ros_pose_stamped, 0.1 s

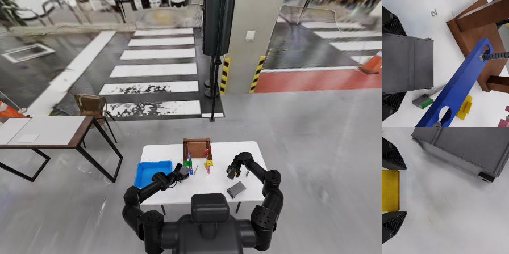R 485 -293 46, 0 -1 -100, 54 84 0, 66. L 526 129 35, 55 -44 -71, -63 -78 -1, 72. Camera -84 47 1376, 65 1 -76, -2 -100 -3
right_pose: {position: {x: 0.4847, y: -0.2931, z: 0.0462}, orientation: {x: 0.279, y: 0.960, z: -0.003, w: 0.003}}
right_gripper: {position: 0.0655}
left_pose: {position: {x: 0.5258, y: 0.1294, z: 0.0347}, orientation: {x: 0.870, y: -0.310, z: 0.362, w: 0.125}}
left_gripper: {position: 0.0722}

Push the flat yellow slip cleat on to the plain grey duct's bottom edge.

right_pose: {position: {x: 0.4846, y: -0.2932, z: 0.0461}, orientation: {x: 0.279, y: 0.960, z: -0.003, w: 0.002}}
right_gripper: {position: 0.0252}
left_pose: {position: {x: 0.4895, y: 0.1196, z: 0.0366}, orientation: {x: 0.852, y: -0.358, z: 0.354, w: 0.145}}
left_gripper: {position: 0.0315}
